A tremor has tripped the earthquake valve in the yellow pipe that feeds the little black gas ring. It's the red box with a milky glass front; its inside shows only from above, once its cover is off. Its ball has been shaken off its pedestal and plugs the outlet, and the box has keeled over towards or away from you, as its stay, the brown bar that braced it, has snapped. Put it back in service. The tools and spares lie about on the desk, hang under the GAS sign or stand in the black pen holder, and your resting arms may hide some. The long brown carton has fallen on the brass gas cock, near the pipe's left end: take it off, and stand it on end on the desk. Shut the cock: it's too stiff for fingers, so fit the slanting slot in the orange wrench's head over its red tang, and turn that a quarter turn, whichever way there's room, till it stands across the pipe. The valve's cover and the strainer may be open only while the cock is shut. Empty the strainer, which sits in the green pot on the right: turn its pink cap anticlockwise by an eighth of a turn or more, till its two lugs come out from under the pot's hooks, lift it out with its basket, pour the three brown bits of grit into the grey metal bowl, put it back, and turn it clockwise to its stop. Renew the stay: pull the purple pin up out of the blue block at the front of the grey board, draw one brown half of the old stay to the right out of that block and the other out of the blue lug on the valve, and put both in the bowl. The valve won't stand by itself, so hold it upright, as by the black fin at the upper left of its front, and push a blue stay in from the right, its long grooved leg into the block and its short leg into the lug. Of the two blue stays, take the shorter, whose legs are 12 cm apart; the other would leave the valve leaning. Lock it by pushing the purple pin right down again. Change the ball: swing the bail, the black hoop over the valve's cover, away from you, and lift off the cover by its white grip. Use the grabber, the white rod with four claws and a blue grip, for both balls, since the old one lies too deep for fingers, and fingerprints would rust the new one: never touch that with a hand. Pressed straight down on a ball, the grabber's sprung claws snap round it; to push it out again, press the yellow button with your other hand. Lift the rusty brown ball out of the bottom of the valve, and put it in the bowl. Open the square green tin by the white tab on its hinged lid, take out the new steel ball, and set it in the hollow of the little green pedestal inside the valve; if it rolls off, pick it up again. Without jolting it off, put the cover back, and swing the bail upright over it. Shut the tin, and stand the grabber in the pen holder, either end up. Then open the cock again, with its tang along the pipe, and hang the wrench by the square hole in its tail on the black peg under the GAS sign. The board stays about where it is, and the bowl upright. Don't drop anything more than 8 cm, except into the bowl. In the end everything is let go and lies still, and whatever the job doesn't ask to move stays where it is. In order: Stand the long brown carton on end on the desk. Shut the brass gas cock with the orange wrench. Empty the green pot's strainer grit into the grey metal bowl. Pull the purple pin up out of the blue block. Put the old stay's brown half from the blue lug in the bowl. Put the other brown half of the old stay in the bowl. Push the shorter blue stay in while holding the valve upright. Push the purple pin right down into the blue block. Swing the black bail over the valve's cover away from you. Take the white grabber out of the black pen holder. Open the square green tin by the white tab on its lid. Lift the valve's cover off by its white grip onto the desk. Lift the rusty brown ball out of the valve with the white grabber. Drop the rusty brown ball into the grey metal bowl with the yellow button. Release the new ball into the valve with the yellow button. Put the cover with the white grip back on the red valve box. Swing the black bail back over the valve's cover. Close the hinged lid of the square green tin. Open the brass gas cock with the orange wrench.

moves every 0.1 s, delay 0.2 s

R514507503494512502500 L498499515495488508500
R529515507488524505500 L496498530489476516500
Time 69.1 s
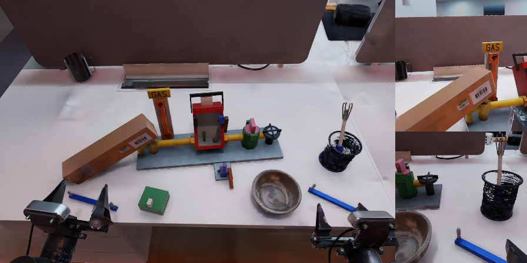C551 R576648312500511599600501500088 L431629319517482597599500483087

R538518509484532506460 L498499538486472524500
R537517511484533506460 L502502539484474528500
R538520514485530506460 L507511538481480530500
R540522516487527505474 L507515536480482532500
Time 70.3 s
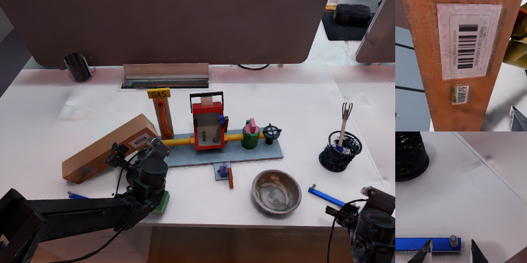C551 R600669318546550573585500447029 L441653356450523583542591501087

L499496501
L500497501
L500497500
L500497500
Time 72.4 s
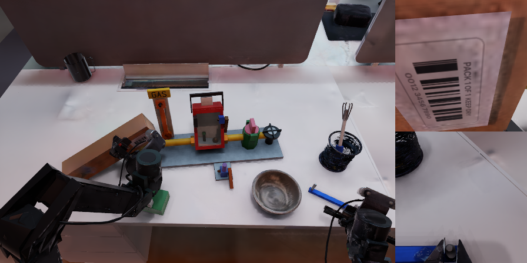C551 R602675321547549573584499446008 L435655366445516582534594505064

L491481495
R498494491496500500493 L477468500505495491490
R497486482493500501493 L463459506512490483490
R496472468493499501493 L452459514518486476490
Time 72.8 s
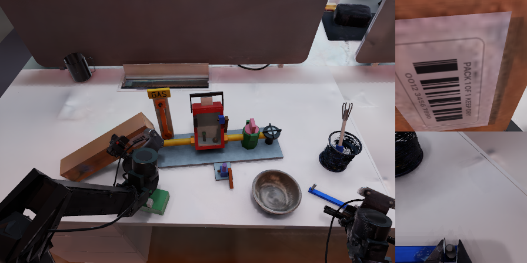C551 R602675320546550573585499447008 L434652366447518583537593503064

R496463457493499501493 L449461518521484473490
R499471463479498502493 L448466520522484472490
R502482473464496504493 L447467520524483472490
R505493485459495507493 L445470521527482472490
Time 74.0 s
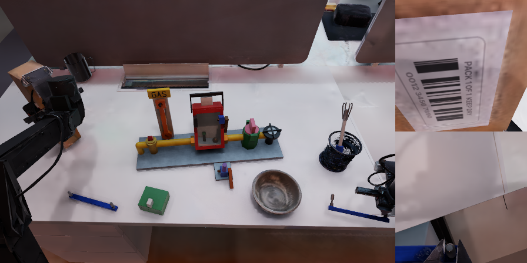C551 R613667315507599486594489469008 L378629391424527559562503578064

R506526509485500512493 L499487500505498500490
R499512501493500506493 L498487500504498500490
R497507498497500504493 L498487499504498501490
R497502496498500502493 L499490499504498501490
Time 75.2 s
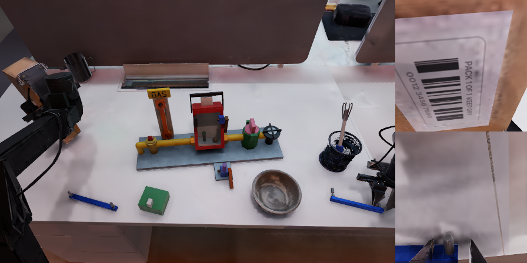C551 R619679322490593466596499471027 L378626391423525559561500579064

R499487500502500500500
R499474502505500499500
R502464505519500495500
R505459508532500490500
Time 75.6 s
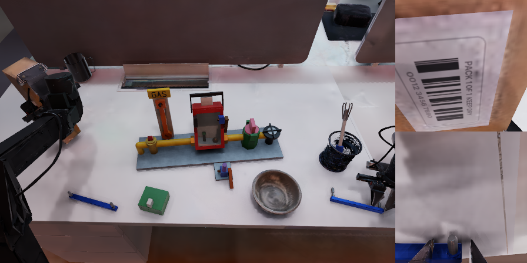C551 R618677322489594467595501470027 L378627391423525559561500579064

R507461509538500488500
R507466509537500488500
R505474506528500490500
R505479504522500492500
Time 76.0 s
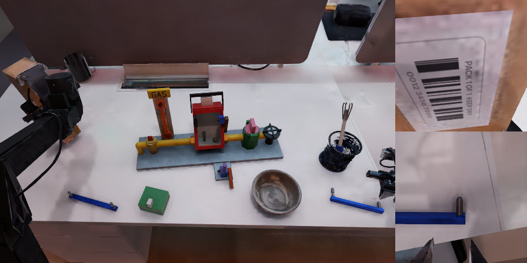C551 R617665322499600502595501470027 L378627391423525559561500579064

R505487503512500495500
R505491504506500497500
R505494504503500498500
R504495502
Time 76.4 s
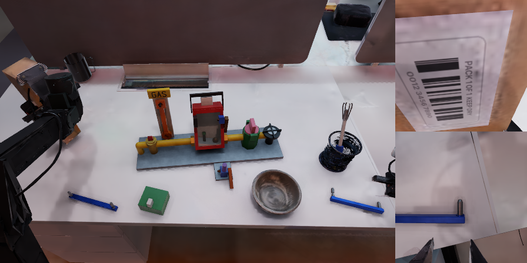C551 R618659322506597523596501470027 L378627391423525559561500579064

R503495502
R504495502
R503496502
R503497501
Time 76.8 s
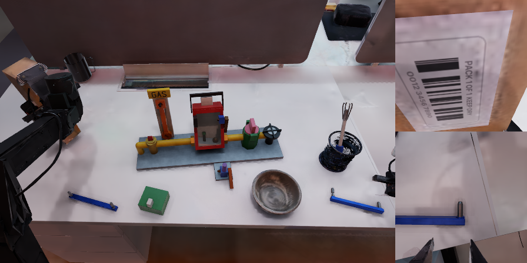C551 R618659322506597524596501471027 L378627391423525559561500579064

R502497501
R502498500
hold
hold
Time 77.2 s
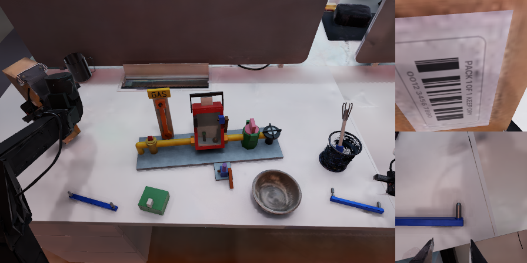C551 R618659323507597525596500471027 L378627391423525559561500579064

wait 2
L500503501
L500507501
L500511501
L500514501
L500514502
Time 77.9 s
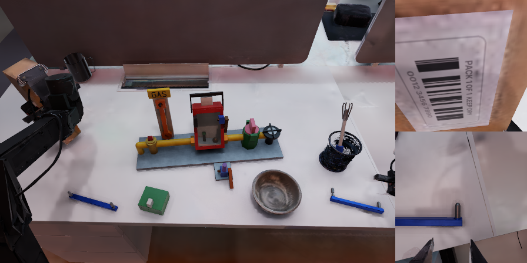C551 R618658322508597525596500471027 L378628391423524559561500579064

L500514502
L500510502
L500506502
L500504501499500500524
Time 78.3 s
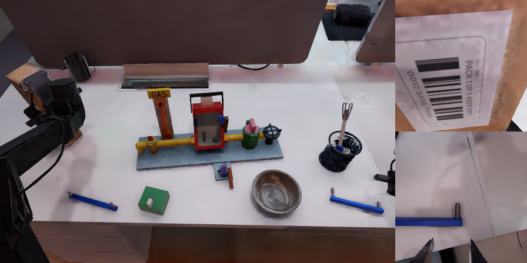C551 R619658322508597525596500471027 L378631391423524559561500579064

L500505501499500500524
L500506501498500500516
L501510500496501499500
L501510500496501499500
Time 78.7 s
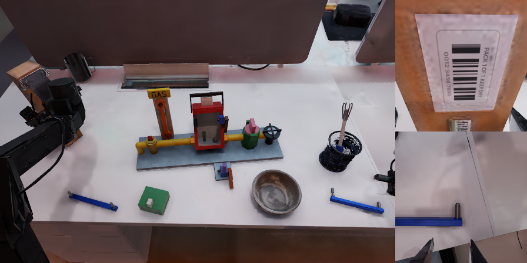C551 R619658322508597525596500471027 L378629391422522559560497580086

L501509501496501499500
L501507501
L501504501
hold
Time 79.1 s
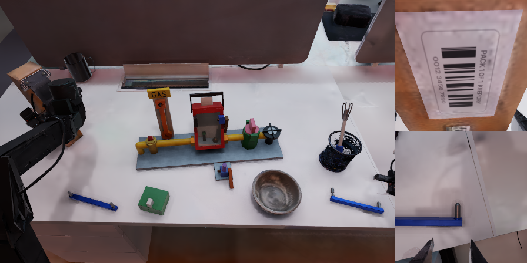C551 R619658322508597525596500471028 L378631391423525559560500580087

L513497491501499500500
L526494481
L540490475507499495500
L545487474514499491500
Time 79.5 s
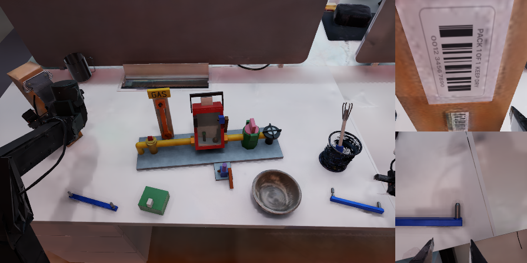C551 R619658322508597525596500471028 L381632389423525559561500579087

L543496484525499482500
L540504494534500474500
L537508499538501469500
L537506500538502468500
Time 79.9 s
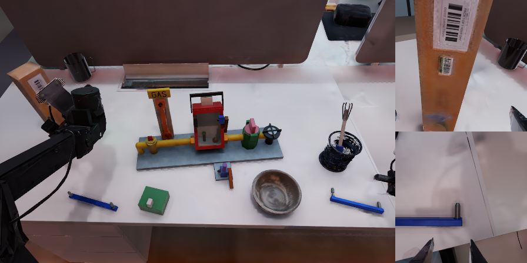C551 R619658322508597525596500471027 L400630381429524566558467575087

L538505501537502466466
L538506501535502465466
L537506500533502464464
L537506500532503463481
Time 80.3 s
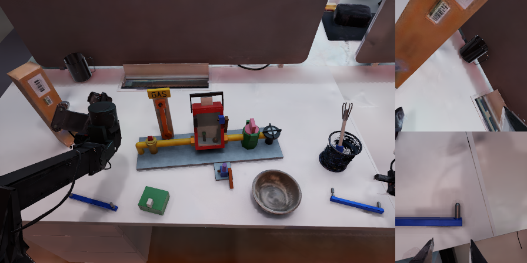C551 R619658322508597525596500471027 L414634381441522578534419548057

L537507500530504461491
L538508501529504461500
L538510501526504460500
L538510501525505459500
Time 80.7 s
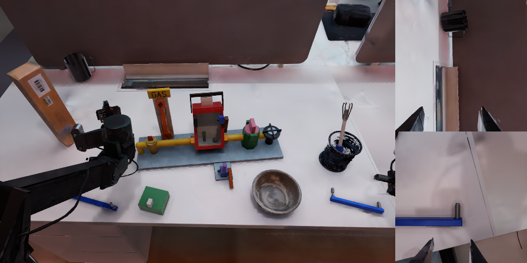C551 R619658322508597525596500471027 L427637380452518586496402518038

L537509500523506457500
L537509500522506457500
L538509500520507456500
L538509500518508456500
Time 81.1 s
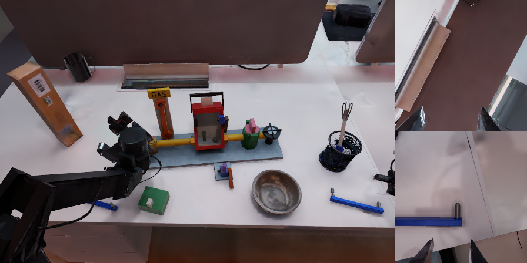C551 R619658322508597525596500471027 L444641380469514594440420492038

L538509499516508456500
L538509499515508456500
L530508499510507465500
L522506500507506474500
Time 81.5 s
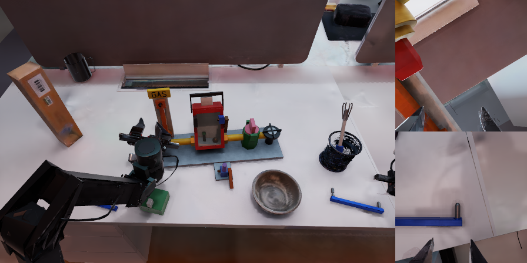C551 R619658322508597525596500471028 L457645379482510598410459488038

L511502500504503486500
L503499500502501494500
L501498500
hold
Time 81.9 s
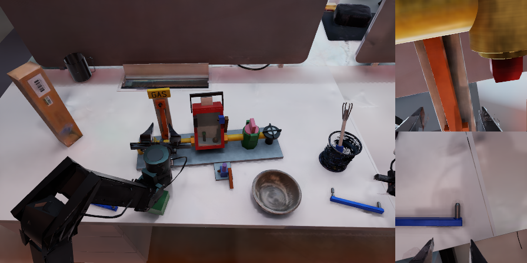C551 R619658322508597525596500471028 L464648379490508599401487491038

hold
hold
hold
hold
hold
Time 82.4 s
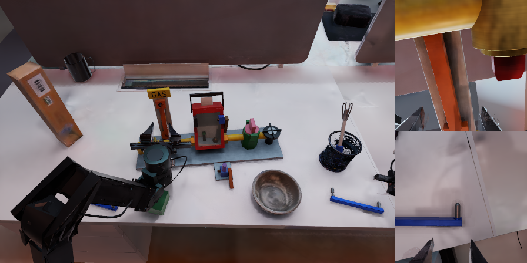C551 R619658322508597525596500471028 L464648379490507599401487491038

hold
L499502509
L497503518
L496504519
L495504516
L498504508499500501467
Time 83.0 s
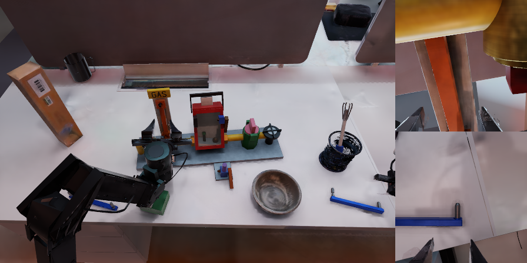C551 R619658322508597525596500471028 L464648384491506599401488492038

L499502503499500501467
L498502501499500501482
L499502500499500501492
L499501500500500501492
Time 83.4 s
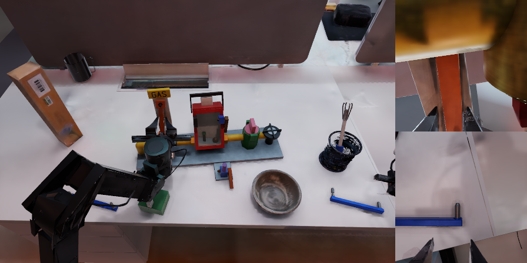C551 R619658322508597525596500471028 L464649386491507599401488492014

L499501500500500501492
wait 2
L496500499497500508490
L493499498495500515490
L491498497494500521490
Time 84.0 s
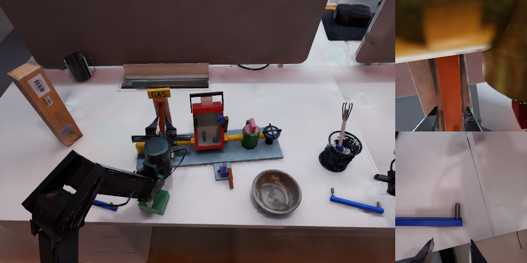C551 R619658322508597525596500471028 L463649386491507599401486492014

L490497497496500523490
L490496498497500523490
L490495498497500523490
L491495498496499523490
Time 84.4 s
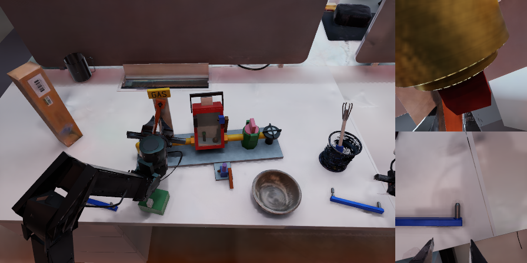C551 R619658322508597525596500471028 L459647385488508599409460492014

L491495497496499523490
L492493495495498522490
L493491493494498520490
L497492488498500512490
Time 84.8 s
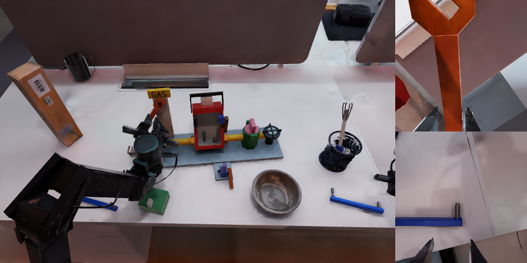C551 R619658322508597525596500471028 L455645385485508599423437493014

L500493485502502505490
L503497480501502503490
L503502477498501503490
L507509477486505514490
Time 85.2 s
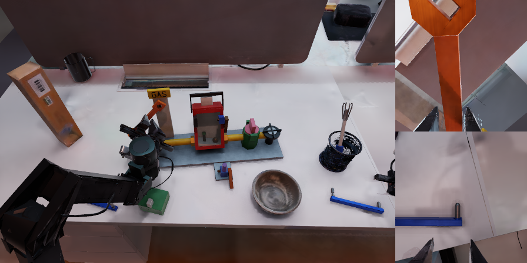C551 R619658322508597525596500471028 L454643380486507599429429495014

L509513480476509525490
L510511484472514530490
L510513487471517531490
L509512488471519530490
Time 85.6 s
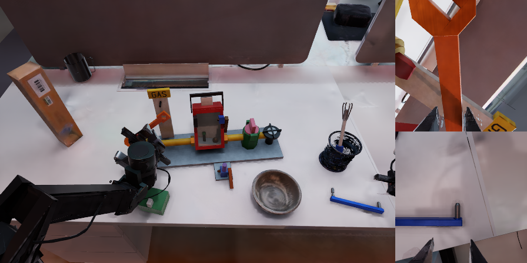C551 R619658322508597525596500471028 L457646372492526596450416519014

L508511488471519529490
L507511487470521527490
L507510485469522525490
L507511484468524523490
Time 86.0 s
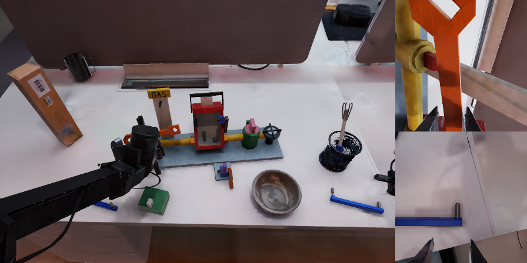C551 R619658322508597525596500471028 L462649369501557582490418557014

L507513482467525522490
L506513481467526519490
L505511480466527517490
L505509480466527513490
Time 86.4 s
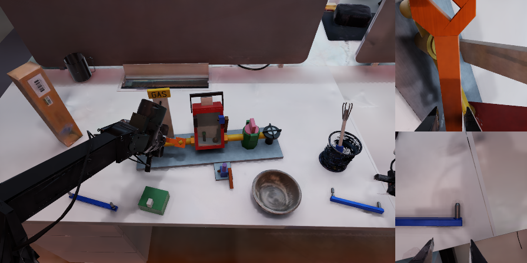C551 R619658322508597525596500471028 L466651366504581558526443578014

L505508480466527510490
L505506486474521507490
L504504491481515505490
L501501494489508503490
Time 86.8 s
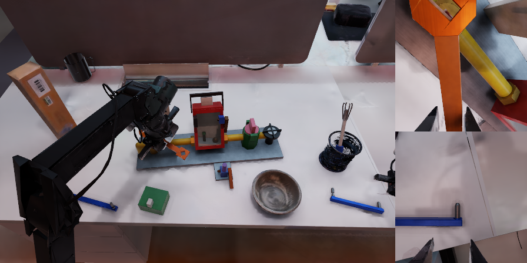C551 R619658322508597525596500471028 L470654362504598518561484578014

L497500493495503502490
L496499494
L497498497
L497496497
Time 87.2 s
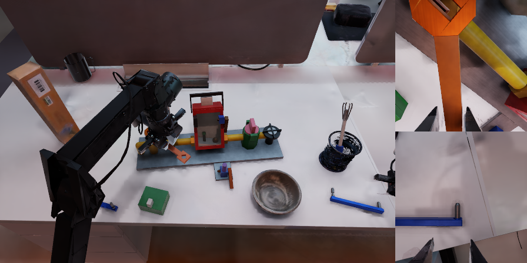C551 R619658322508597525596500471028 L471655361503600509566492575014

L497496497
L497497498
L498498499
L498498499
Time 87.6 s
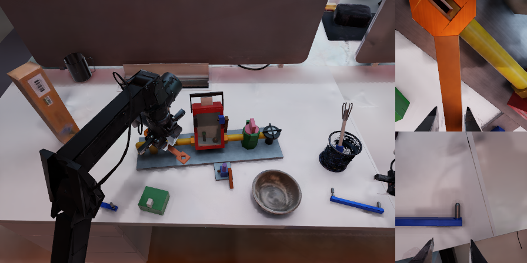C551 R619658322508597525596500471028 L471655361502600509566492575014

hold
hold
hold
hold
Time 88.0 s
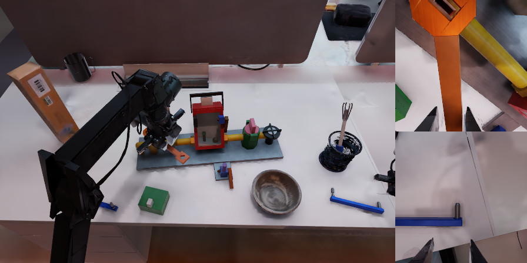C551 R619658322508597525596500471028 L470654361502600509566492575014

L500500499499501500490
L501499498498502499490
hold
L502502499
L502506500
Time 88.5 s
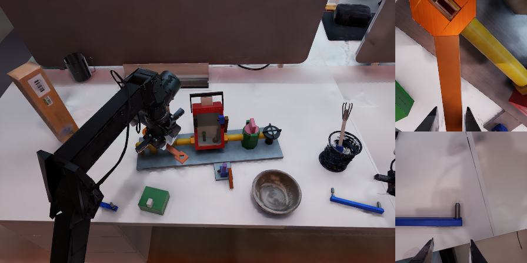C551 R619658322508597525596500471028 L470652360502600508567492574014

L502509501
L502511502
L502512502
L502513501
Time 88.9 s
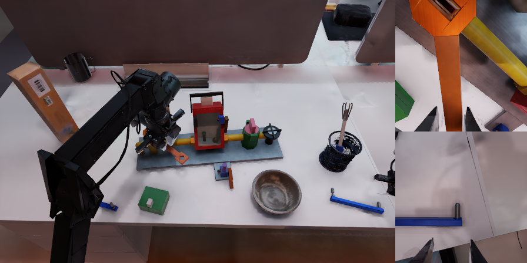C551 R619658322508597525596500471028 L470654360502600508567493574014

L502513501
L502508501
L502504501
hold
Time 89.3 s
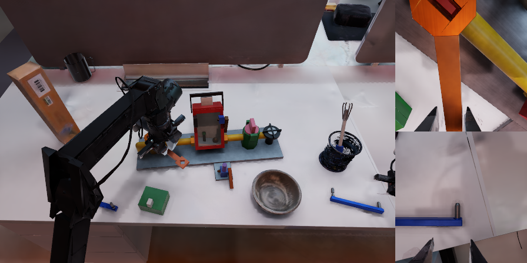C551 R619658322508597525596500471028 L470660360502600506567494574014

L502499501
L502499501
L502499501
L502499501
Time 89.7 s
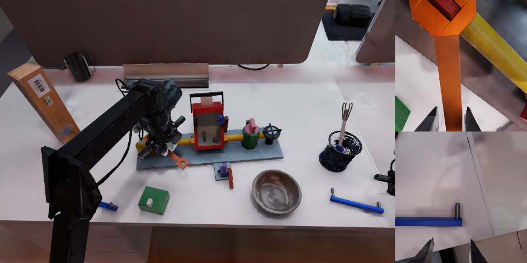C551 R619658322508597525596500471028 L470660360502600507567494574014

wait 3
R483497513506498496500 L496500495500509500490
R467495526513495492500 L490500490501519500490
R451492536518492492500 L485500488500525501490
R448492538520491492500 L481502485498530505490
R446491538521491494507 L477503485497531508490
R445491538522491495507 L475503486497532509490
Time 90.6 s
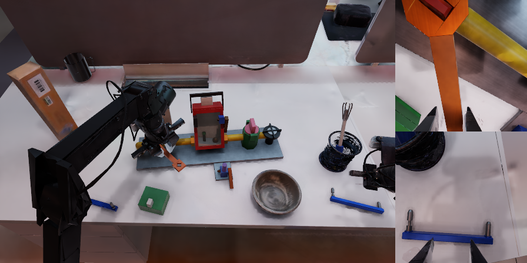C551 R602656334513589543598494482028 L468660358507599508582490557015

R445489537523491497505 L473503488497532509490
R444488537523491499500 L472503490498532510490
R444487538524491502500 L471503493499532509490
R443488538524490503500 L470503495500532508490
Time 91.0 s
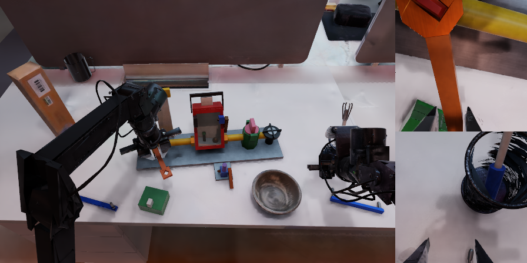C551 R582654346510576564599492494035 L463660355507600505595492530015

R442489536523490505500 L469503498500532508490
R441487536523490507500 L468502500501532508490
R441487535523489509500 L468502502501532508490
R442488533522489510500 L469502505502532507490
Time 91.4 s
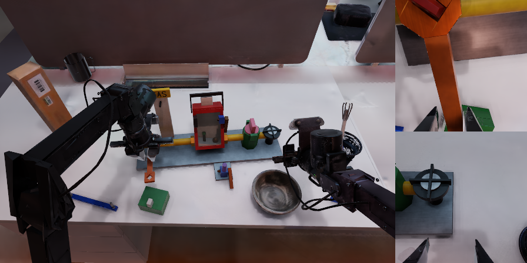C551 R559652359497556583600495507035 L457660353507600502600493496015

R453492526517491509500 L469502508502532507490
R464493519512493507500 L470502510502531507490
R481492511507497504500 L471502512502531507490
R492494505504499502500 L472501515503531507490
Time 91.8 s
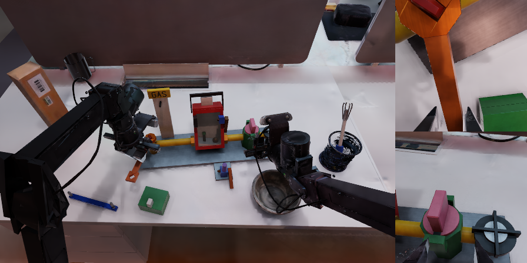C551 R539651371480534592598502521035 L449660354507600500590494458015

R498495503503500502500 L474501517503531506490
R499497502 L475501519504531506490
R499498501 L479501519504524505490
L483501518505518505490
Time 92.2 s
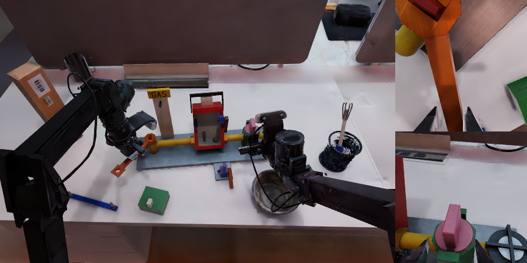C551 R537650372479531593598502522035 L443660357506600498574494433015

L487501515505511505490
L489501513505507504490
L496501508504495504490
L502502503504486504490
